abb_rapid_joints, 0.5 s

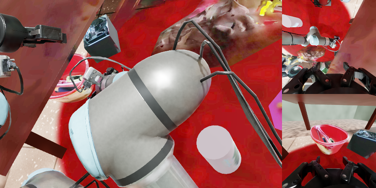R joints 130 -44 104 -200 -65 162, 420 424 49, 27 77 -58, 94 -33 0, 85. L joints 73 -127 113 -102 -82 -17, 365 316 409, 47 1 -88, -3 100 0, 88. Camera 1 -203 868, 39 44 -81, 18 -90 -40
T_ROB_R: MoveAbsJ [130.4,-44.5,103.6,-200.0,-65.2,161.6], vmax, fine, tool0;
T_ROB_R: g_MoveTo 85.1;
T_ROB_L: MoveAbsJ [72.9,-127.1,112.7,-102.1,-81.7,-16.6], vmax, fine, tool0;
T_ROB_L: g_MoveTo 87.6;

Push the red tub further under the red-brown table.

T_ROB_R: MoveAbsJ [130.9,-43.9,102.2,-199.4,-65.5,162.0], vmax, fine, tool0;
T_ROB_R: g_MoveTo 84.5;
